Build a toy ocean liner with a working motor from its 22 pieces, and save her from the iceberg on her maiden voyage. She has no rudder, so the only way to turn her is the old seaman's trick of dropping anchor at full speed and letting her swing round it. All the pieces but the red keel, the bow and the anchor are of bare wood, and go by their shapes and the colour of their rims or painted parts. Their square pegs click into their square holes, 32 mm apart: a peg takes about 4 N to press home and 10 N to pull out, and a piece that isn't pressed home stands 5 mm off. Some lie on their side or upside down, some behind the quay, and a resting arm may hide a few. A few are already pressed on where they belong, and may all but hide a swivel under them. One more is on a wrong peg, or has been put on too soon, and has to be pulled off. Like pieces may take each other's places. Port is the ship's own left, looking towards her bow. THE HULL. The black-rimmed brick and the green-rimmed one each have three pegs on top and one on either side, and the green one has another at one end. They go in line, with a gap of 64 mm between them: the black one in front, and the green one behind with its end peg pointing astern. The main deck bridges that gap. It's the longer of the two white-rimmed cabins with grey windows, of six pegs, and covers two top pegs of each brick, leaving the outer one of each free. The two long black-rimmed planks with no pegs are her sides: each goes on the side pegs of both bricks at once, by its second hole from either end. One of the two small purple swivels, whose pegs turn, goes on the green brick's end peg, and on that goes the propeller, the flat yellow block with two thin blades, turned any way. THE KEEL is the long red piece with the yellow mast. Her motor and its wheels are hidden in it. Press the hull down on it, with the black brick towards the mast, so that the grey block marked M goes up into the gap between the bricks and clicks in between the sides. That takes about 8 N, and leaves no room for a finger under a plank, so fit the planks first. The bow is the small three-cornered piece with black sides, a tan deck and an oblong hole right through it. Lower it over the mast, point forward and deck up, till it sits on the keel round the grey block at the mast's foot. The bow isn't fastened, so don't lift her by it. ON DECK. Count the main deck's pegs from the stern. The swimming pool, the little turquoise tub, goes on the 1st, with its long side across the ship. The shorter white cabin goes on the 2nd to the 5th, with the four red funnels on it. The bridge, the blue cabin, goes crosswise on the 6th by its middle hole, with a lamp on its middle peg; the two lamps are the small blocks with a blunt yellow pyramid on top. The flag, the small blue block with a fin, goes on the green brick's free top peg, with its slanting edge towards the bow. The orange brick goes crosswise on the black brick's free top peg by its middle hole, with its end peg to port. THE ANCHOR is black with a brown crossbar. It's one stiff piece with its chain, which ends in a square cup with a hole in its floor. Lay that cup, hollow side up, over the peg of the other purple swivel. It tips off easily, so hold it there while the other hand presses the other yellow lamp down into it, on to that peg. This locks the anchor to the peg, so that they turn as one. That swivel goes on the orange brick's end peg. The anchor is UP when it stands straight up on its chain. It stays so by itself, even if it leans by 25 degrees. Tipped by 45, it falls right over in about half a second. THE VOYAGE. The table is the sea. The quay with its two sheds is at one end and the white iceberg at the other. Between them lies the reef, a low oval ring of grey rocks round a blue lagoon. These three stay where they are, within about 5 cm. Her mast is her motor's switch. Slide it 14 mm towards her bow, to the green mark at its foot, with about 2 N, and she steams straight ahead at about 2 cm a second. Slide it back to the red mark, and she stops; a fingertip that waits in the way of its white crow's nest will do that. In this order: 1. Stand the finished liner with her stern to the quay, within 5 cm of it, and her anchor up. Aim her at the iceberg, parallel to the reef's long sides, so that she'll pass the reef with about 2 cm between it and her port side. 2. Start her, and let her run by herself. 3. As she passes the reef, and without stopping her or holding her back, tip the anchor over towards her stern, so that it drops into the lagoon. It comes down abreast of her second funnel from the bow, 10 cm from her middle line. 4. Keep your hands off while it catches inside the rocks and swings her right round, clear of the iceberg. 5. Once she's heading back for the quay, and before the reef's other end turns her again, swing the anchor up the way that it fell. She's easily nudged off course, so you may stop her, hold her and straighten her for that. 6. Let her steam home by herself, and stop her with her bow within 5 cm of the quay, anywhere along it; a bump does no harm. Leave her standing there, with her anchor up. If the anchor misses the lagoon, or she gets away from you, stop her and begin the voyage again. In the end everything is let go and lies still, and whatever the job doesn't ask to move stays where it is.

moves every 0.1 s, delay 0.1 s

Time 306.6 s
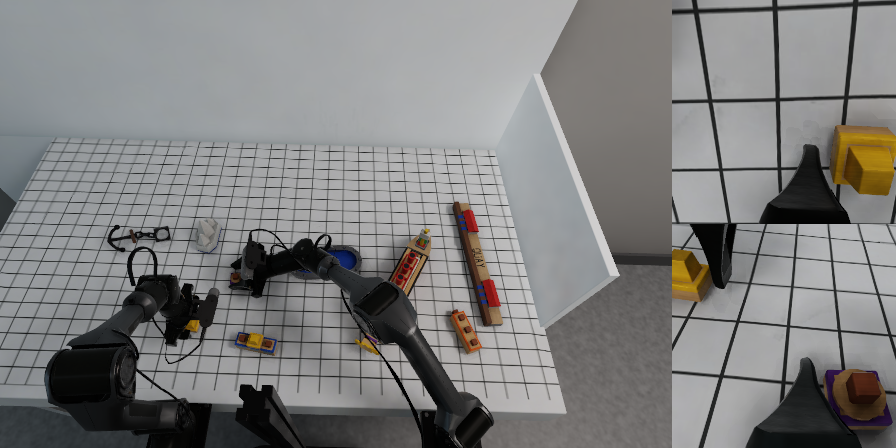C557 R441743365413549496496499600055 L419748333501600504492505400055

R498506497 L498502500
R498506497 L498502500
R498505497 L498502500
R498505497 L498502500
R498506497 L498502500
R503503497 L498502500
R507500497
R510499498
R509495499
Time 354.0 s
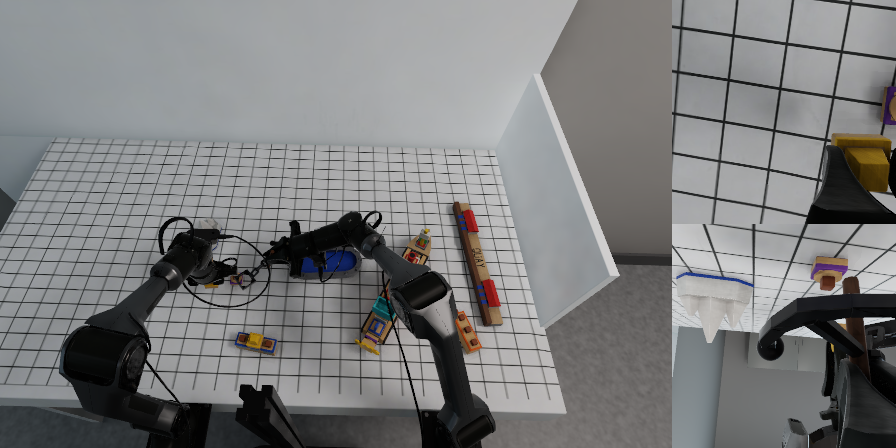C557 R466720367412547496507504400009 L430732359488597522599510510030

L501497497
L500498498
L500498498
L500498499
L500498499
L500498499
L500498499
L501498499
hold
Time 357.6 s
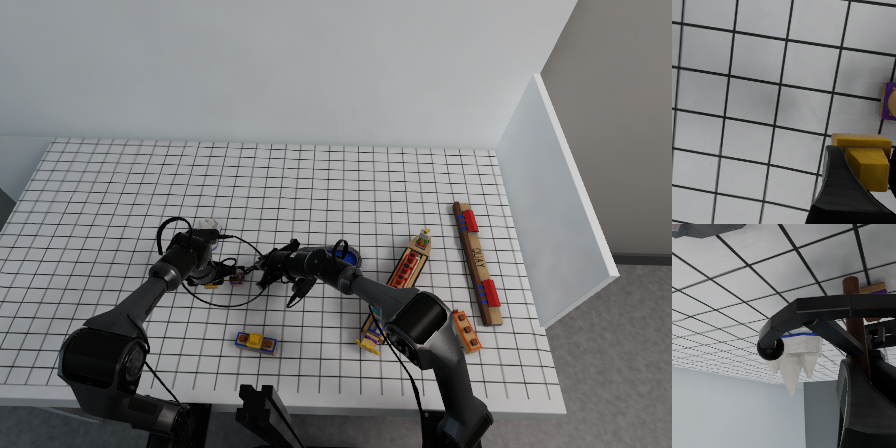C557 R460726366434565538447497415009 L430731358489597521599510510030

R497503504 L490480494498513501490
R498503504 L489480492498517501490
R497503504 L490484491498520500490
R497503503 L492487492498521500490
R497503503 L494490494498521500490
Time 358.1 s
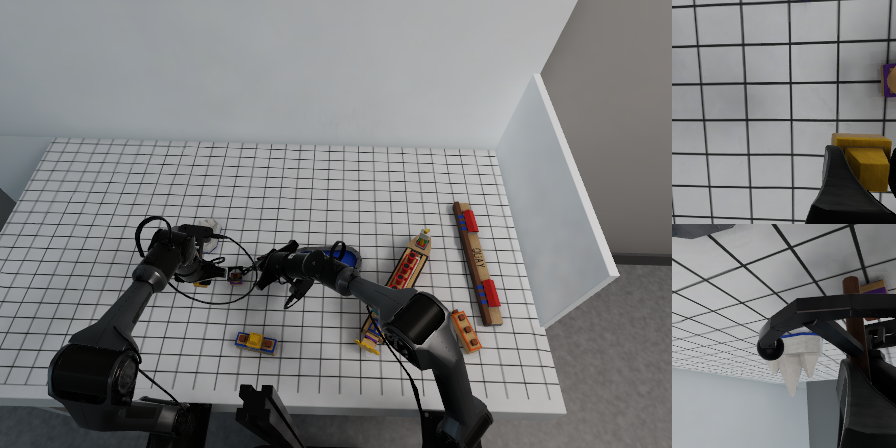C557 R460726366435565539446496416009 L426724355493598521599510487030

R498503503 L496492495498521500490
R498503503 L497493497498522500490
R498503503 L498494497498522500490
R497503503 L499495499499522500490
R498504503 L500496499499521499490
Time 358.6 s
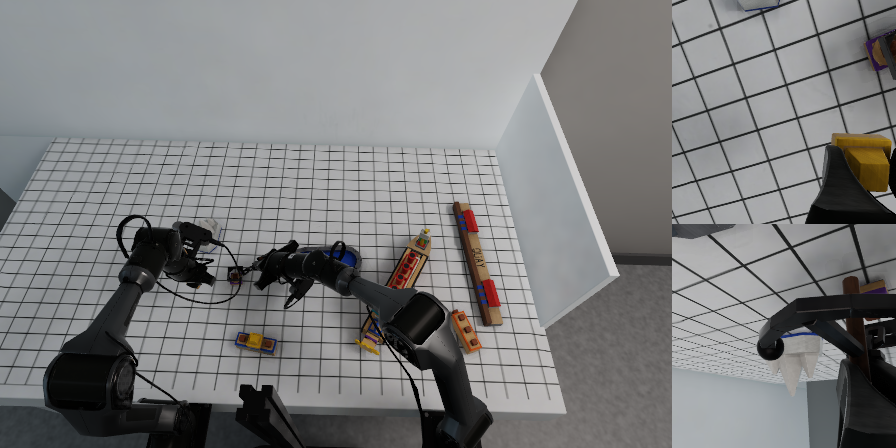C557 R460726366435565539446496416009 L425721354499598520590509458030

R498503503 L501497501499521499490
R498503503 L502498502499521499490
R498504503 L503500503499521499490
R498504503 L504503503498521499490
R498503503 L505505504498521499490
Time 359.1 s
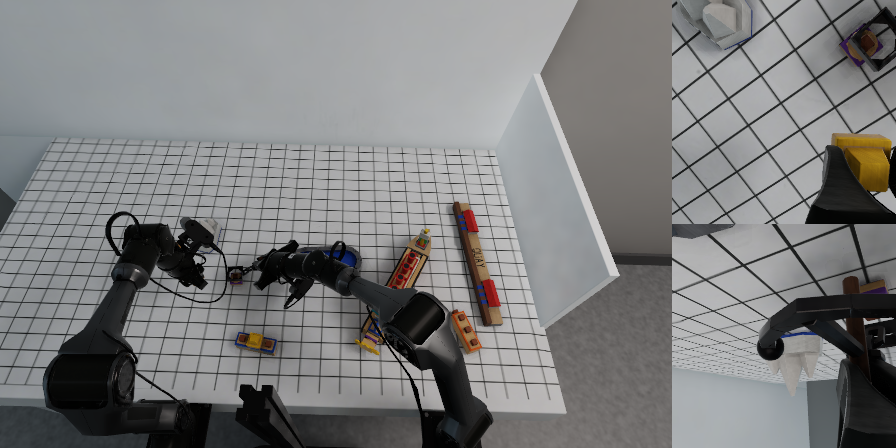C557 R460726366434565539446496416009 L426719355507598520575508434030

R498504503 L505506505498521499490
R498504503 L506507506499521499490
R498503503 L507508507499521498490
R498504503 L508509509499521498490
R498504503 L508510510499521498490
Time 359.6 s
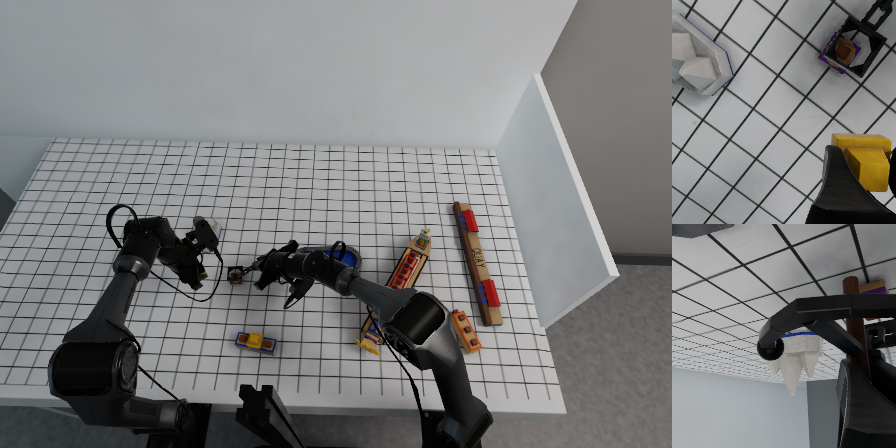C557 R459726366434565539446496416009 L429720357514598517552507415030

R498504503 L509512510499521498490
R498504503 L510513510498521497490
R498504503 L512515511498521497490
R498503503 L512515511498520497490
R498503502 L509513508499514498490
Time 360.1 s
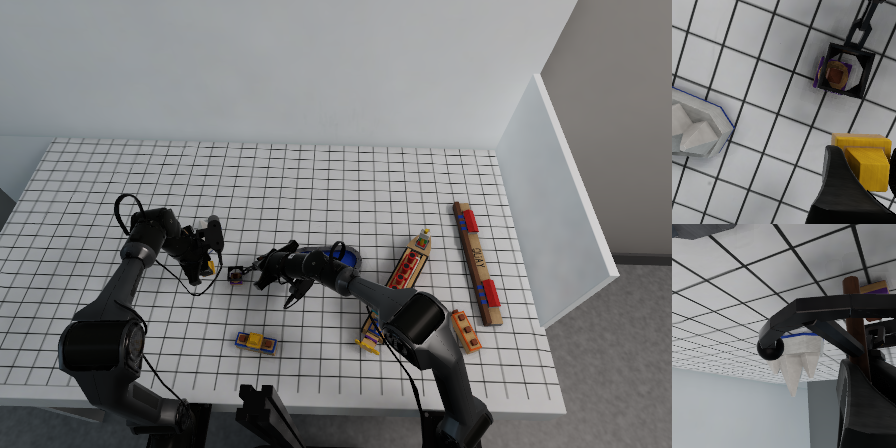C557 R459727366435565540446497416009 L432724362521597512526506404030

R498501502 L509512506499511498490
R498500501 L509511505499509498490
R498500501 L509511506499508499490
L508511506499507499490
L506509504499505499490
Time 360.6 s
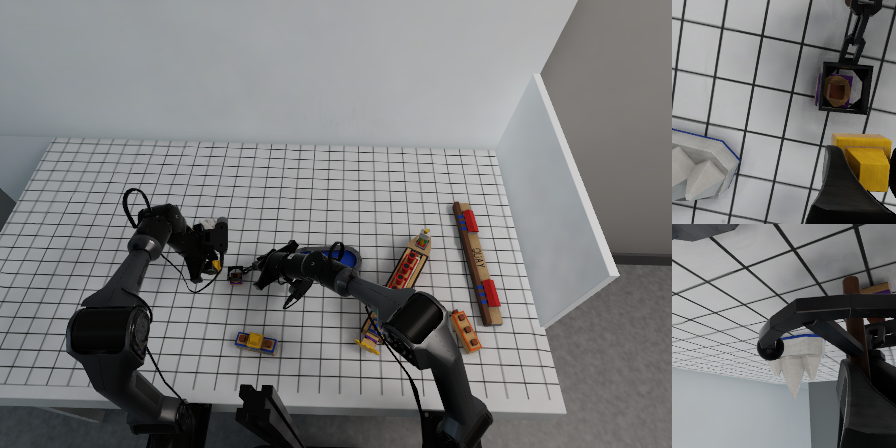C557 R459727367435565540446497416009 L435727363523597508514505401030

L506509503499504499490
L506509504499504499490
L507510504500504499490
L506508503500503499490
L504506503
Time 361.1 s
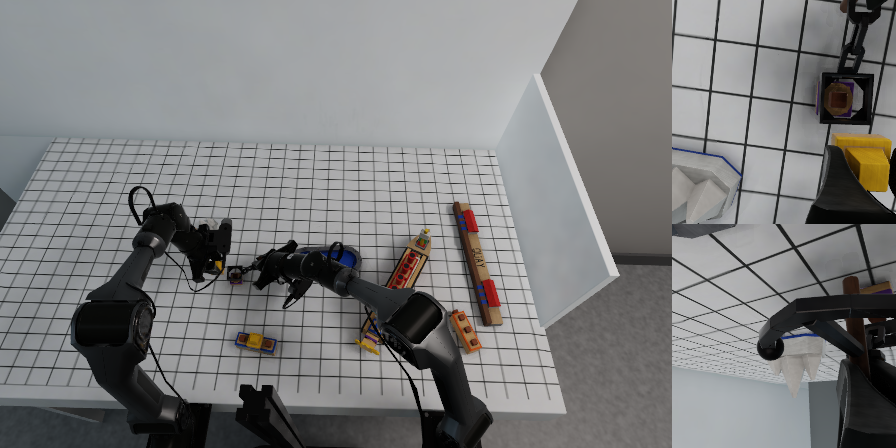C557 R459727367435565540446498416009 L436729364524597506509504400030

L503506502
L503505502
L503505502
L503505502
L503505502
L503505502
L503505502
L502504501
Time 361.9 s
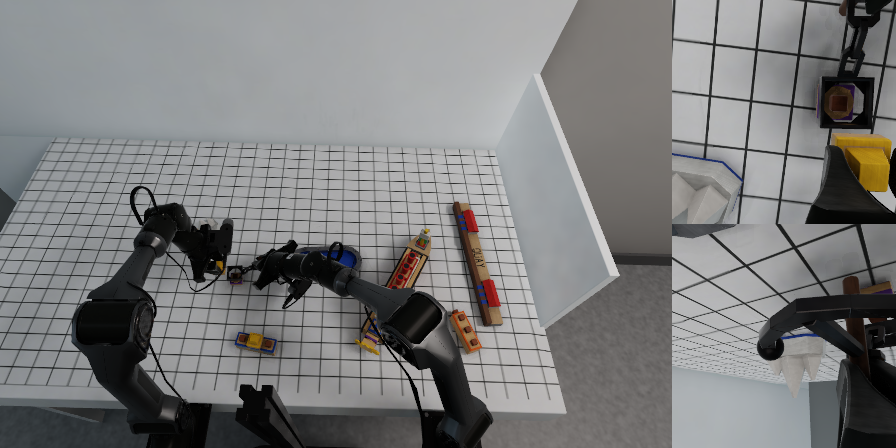C557 R459727367435565540445498416009 L436730364525597505508504400030

L501503500
hold
hold
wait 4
R500503500
R499507501
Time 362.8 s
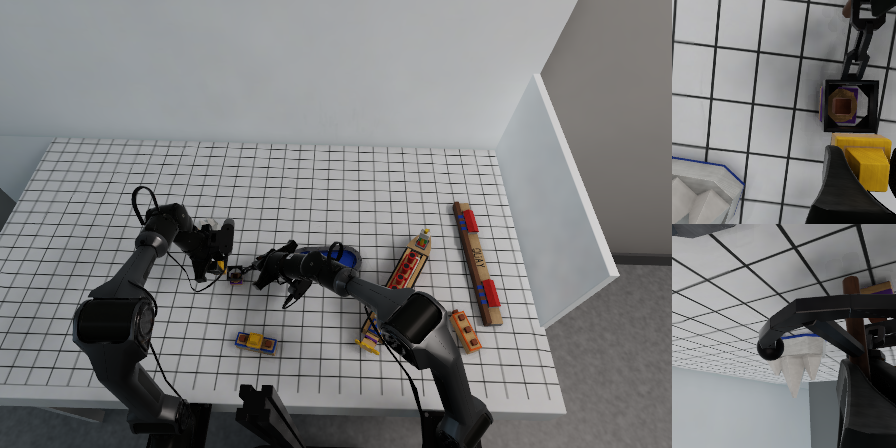C557 R459727367435565540445498416009 L437730364525597506508504400030

R499506501
R499507500
R499507499
R499507499
R500508499
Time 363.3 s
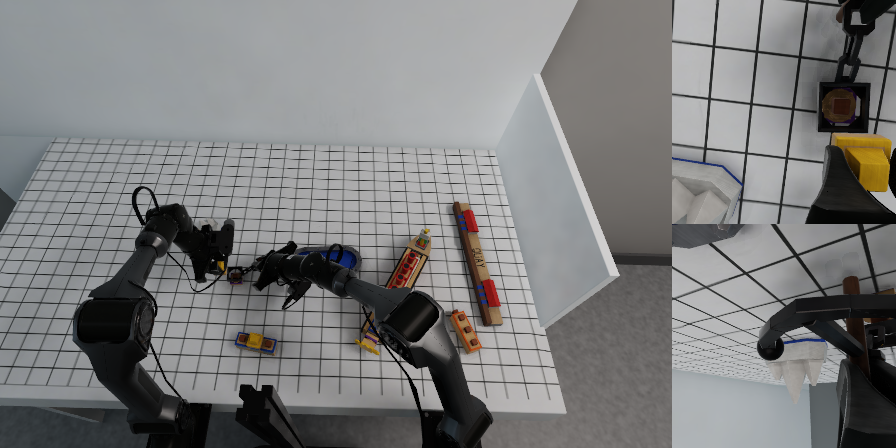C557 R458729367435564541445498416009 L437730364525597505508504400030

R501510499
R501510499
R502508498
R502506498
R502504498
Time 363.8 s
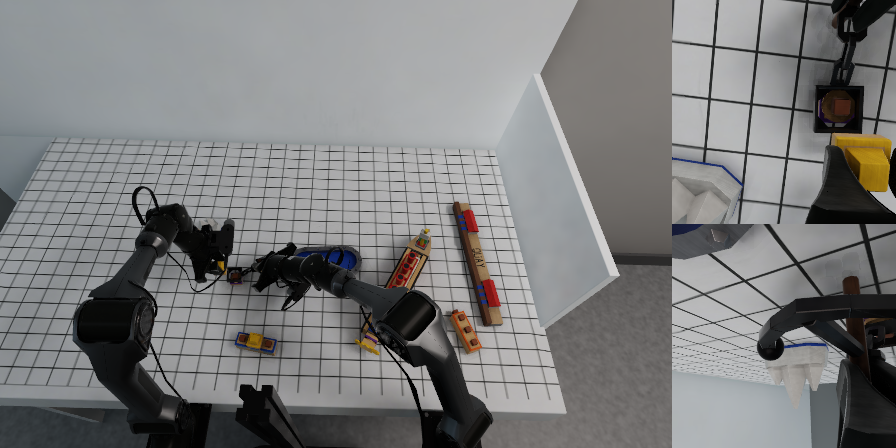C557 R458731368435564541445498416009 L437730364525597505508504400030

R502503498
R502504498
R502504498
R502504498
R502504498
R502504498
R502504498
R502504498
R502503498
R501502498
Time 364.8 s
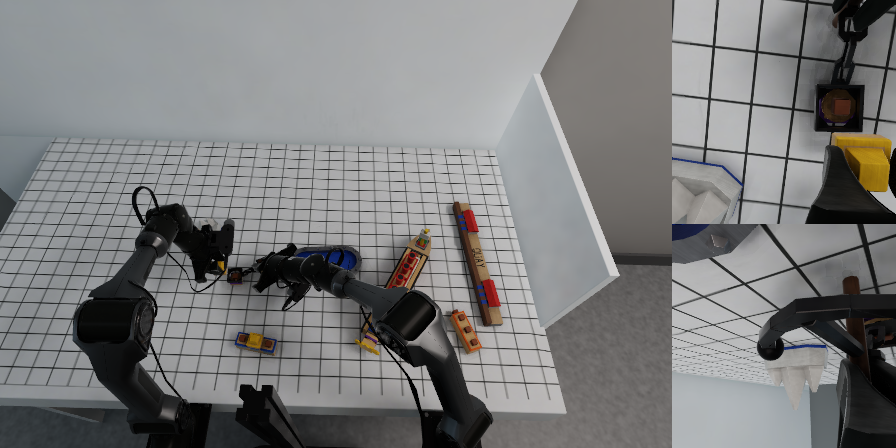C557 R458732367435564541445498416009 L437730364525597505508504400030

R501502499
R501502499
R501501499
R501502499
R501502499
R501501499
R501502499
R501502499
R501501499
R501502498499500501492
R501503498
R501503498
R502502499
R502502499
R502502499
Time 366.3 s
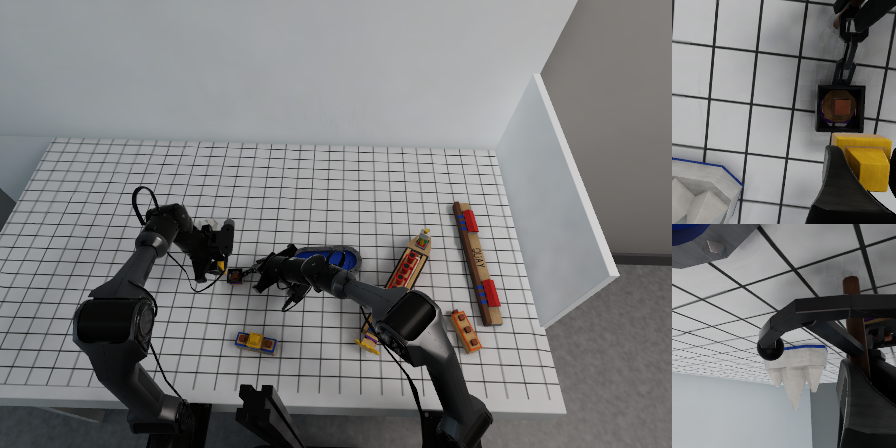C557 R458732367435564541445497416009 L437730364525597505508504400030

R501502499
R501501499
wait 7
L506503501
L512507501
L516510501
L516510501
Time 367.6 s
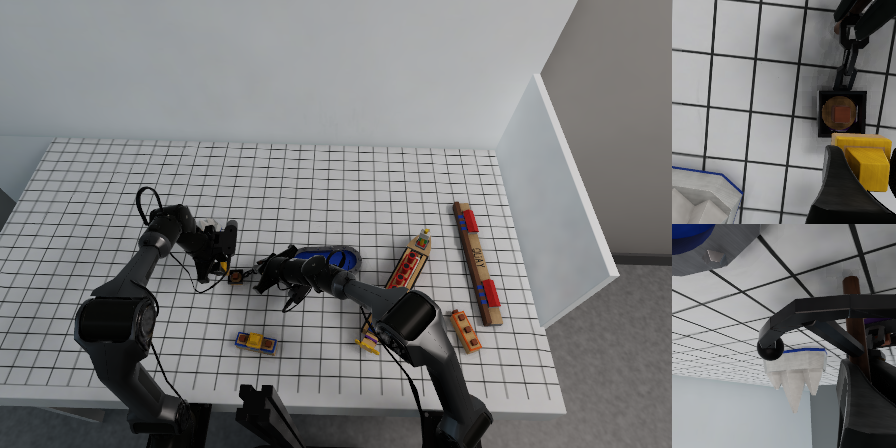C557 R458733367435564541445497416009 L440732364525597505506504400030

L513508502
L509508502
L507507501
L505507501500499501490
L504507500
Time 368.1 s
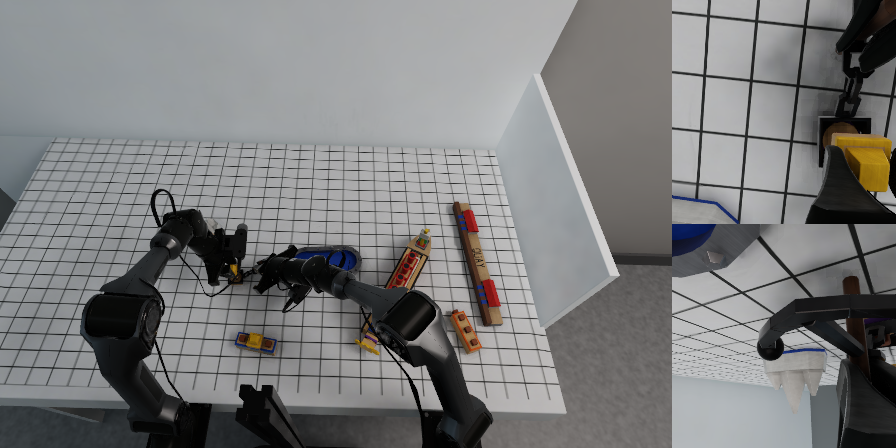C557 R458733367435564541445497417009 L443735364525597505506504400030

L502508500
L500508500
L499505500
L499502500
hold
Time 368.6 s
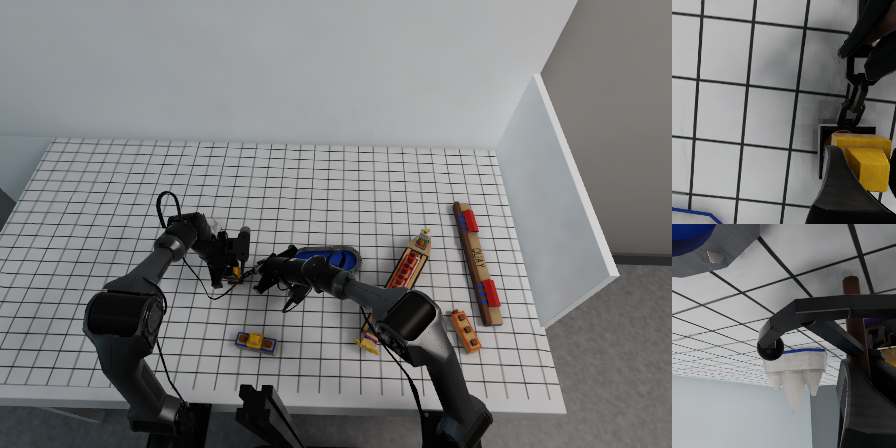C557 R458733367435564541445497417009 L444738364524597505507504400030

hold
hold
L499501501
L499502501
L499502501
L499501500
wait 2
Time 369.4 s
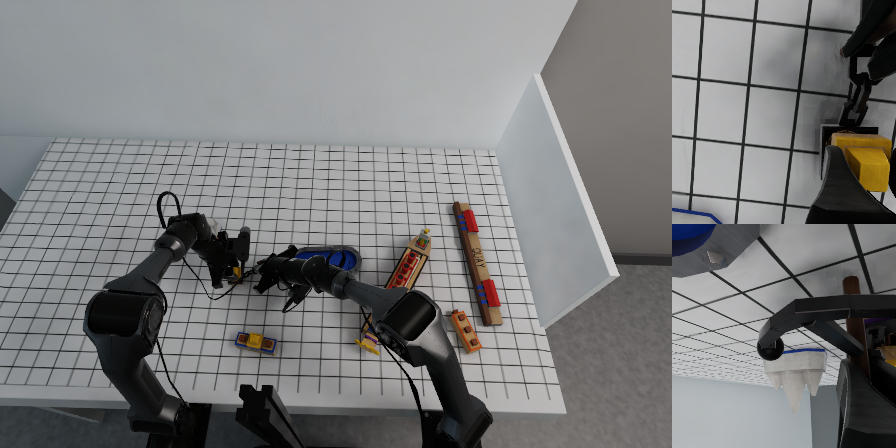C557 R458733367435564541445497417009 L444738364524597505507504400030

L498500500
L498501500500499500490
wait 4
L499501501
L499503500
L500505500
L500506500
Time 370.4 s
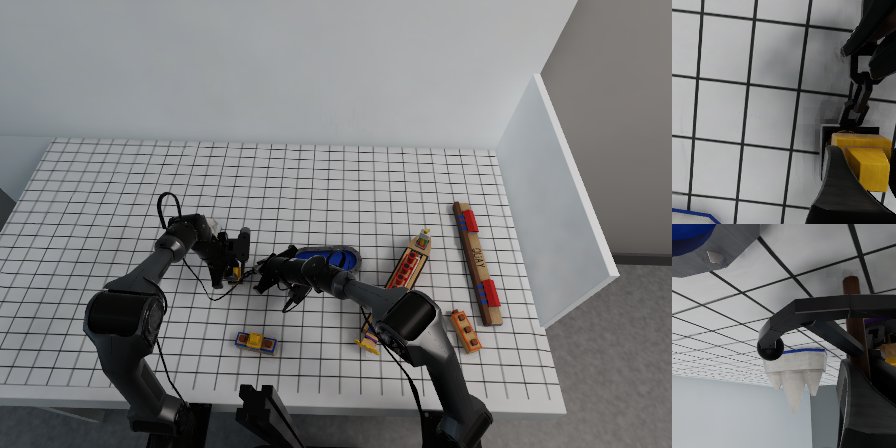C557 R458733367435564541445497417009 L444739364524597506507504400030

L500507500
L500507500
L499511496498500500490
L499515492496501500490
L499516490494501501490
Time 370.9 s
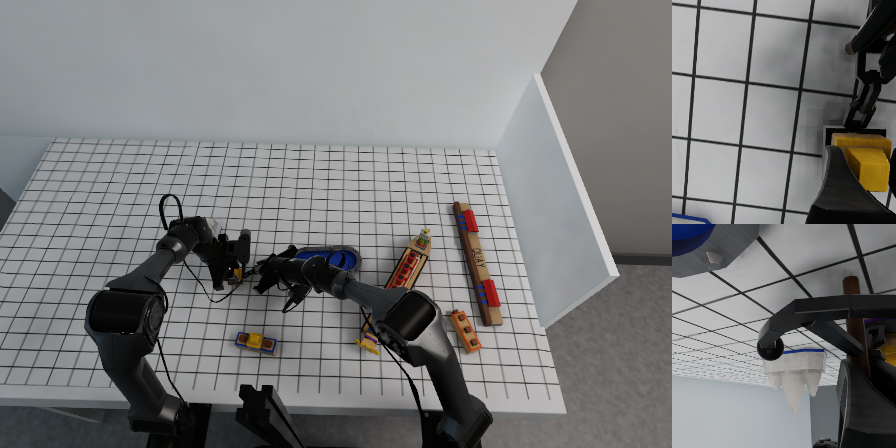C557 R458733367435564541445497416008 L444741364524597506508504400030

L498520487493501501490
L498523484491501501490
L497525482490502501490
L497523482491502501490
L497522483491502501490
L498522484492502501490
L498522483491502501490
L498516487493501501490
L499510490495501501490
L499507493496501501490
L499506493497501500490
L499504495
L499502497498501500490
L500499498499501500490
L500497500500501500490
L501495501
L501495501
L500495501
L500496501
L500496501
L500496501
L500496501
L500496500
